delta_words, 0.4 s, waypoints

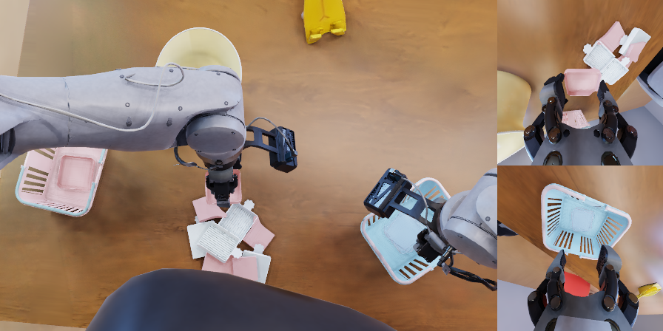R 289 929 65, 0 100 0, 61 0 80, 61. L -43 982 149, 1 97 -26, 6 -26 -96, 58. Camera 1055, 0 98 18, 100 0 0

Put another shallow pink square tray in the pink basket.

R right 0 open 1 L left 147 up 44 away 18 tipaway 9 cw 2 close 19
